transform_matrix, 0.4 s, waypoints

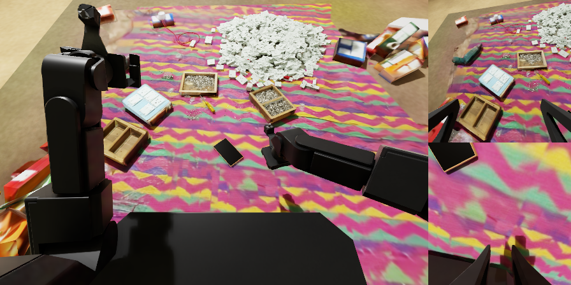R 476 -175 139, 0 0 -100, 26 -96 0, 25. L 604 266 446, 83 9 -55, 1 -99 -15, 99. Base. Camera 219 24 751, 49 1 -87, 0 -100 -1
right matrix: 0.965 0.264 0.001 0.476 0.264 -0.965 0.001 -0.175 0.001 -0.001 -1.000 0.139; gripper: 0.025
left matrix: 0.555 0.013 0.832 0.604 -0.115 -0.989 0.092 0.266 0.824 -0.147 -0.547 0.446; gripper: 0.099
base: 0.000 0.000 0.000

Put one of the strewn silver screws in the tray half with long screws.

left matrix: 0.555 0.013 0.831 0.604 -0.115 -0.989 0.092 0.266 0.824 -0.147 -0.548 0.445
base: 0.020 -0.001 0.003
